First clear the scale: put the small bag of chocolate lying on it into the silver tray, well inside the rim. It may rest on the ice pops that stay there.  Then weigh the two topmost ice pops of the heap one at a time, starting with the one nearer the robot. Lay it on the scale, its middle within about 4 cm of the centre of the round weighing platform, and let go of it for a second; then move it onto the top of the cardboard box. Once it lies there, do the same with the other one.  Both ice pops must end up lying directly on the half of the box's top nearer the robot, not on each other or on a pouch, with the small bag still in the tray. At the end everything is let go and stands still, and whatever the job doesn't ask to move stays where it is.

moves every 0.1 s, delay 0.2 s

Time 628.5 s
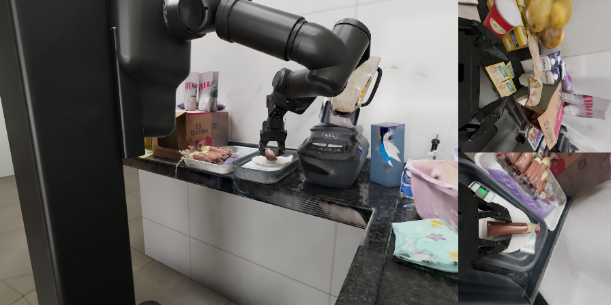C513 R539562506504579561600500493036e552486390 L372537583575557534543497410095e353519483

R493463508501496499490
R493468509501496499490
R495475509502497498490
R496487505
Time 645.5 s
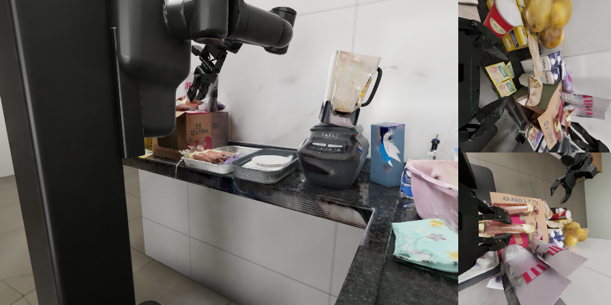C513 R456510559456578544571500570026e537456473 L372537583575557534543497410095e353519483

R493517501
R499510499500500500514
R499504499500500500514
R499501500500500500512
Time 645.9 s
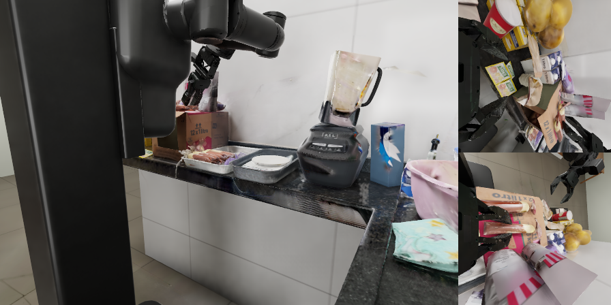C513 R451516562456579543570500571026e531458477 L372537583575557534543497410095e353519483

R500501500500500500506
hold
hold
hold
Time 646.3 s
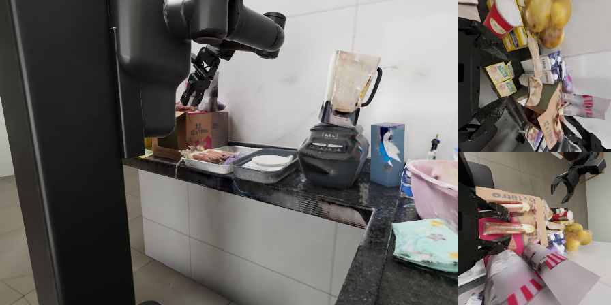C513 R450516562456579544570500571038e531458477 L372537583575557534543497410095e353519483

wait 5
R502489497
R505478494
R517466487501500500512
R526462480501500500512
R534467476501501500526
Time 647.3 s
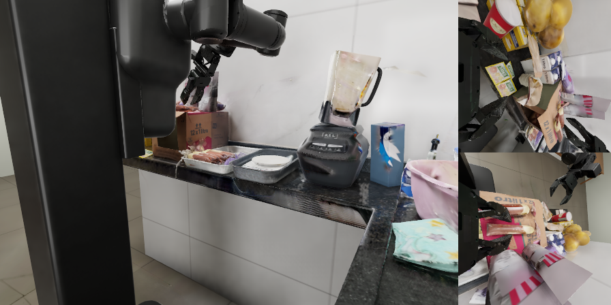C513 R451512559456579543570501571040e533456476 L372537583575557534543497410095e353519483

R536473474501501500520
R530482479500500499522e524486476
R521487486501500499513e517486481
R511493494501500499508
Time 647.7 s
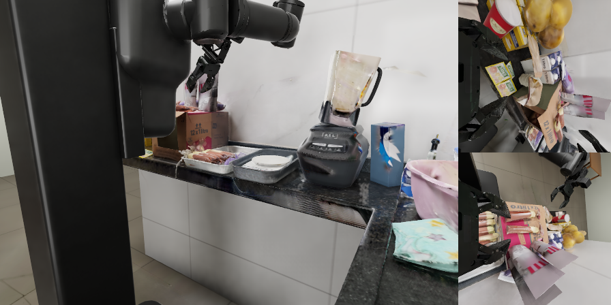C513 R462501549456579543570501571064e542451467 L372537583575557534543497410095e353519483

R505498498
hold
hold
hold
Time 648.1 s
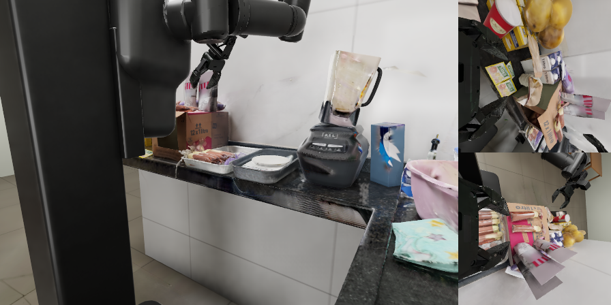C513 R466498546456579543570500572074e546448463 L372537583575557534543497410095e353519483

hold
hold
hold
hold
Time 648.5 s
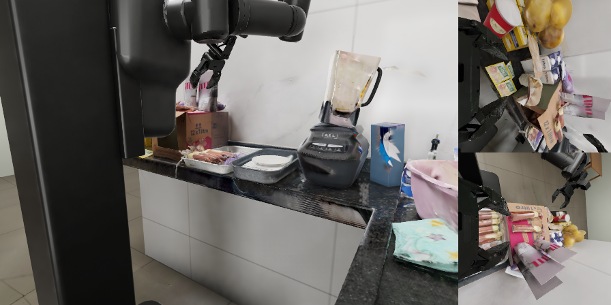C513 R466498546456579543570500572074e546448463 L372537583575557534543497410095e353519483

hold
hold
hold
hold
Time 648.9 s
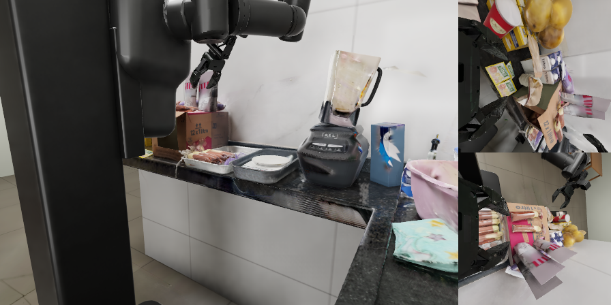C513 R466498546456579543570500572074e546448463 L372537583575557534543497410095e353519483

hold
hold
hold
hold
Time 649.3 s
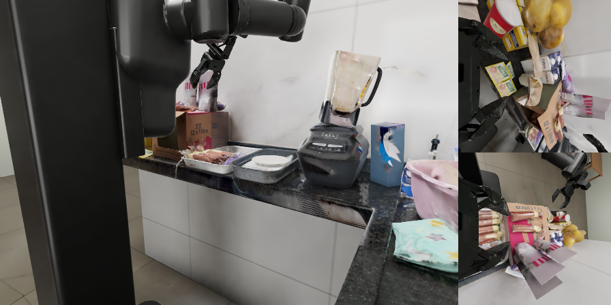C513 R466498546456579543570500572074e546448463 L372537583575557534543497410095e353519483

done
